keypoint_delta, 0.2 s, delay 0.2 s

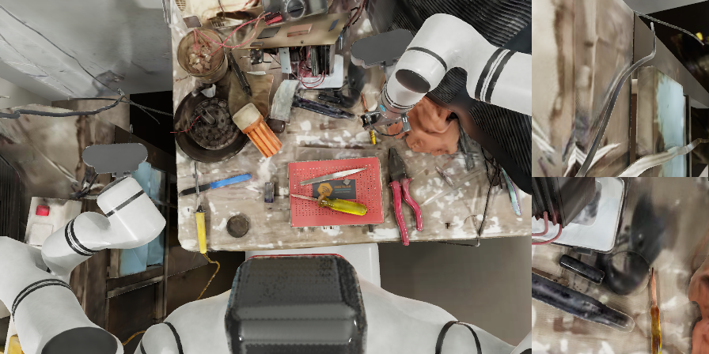R 147 775 206, 0 100 2, 98 0 17, 29. L -399 741 38, -48 87 5, 88 48 5, 45. Camera 855, -13 98 12, 99 13 0

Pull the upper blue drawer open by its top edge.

R495542500504500498495500497 L496535493471490481486483487
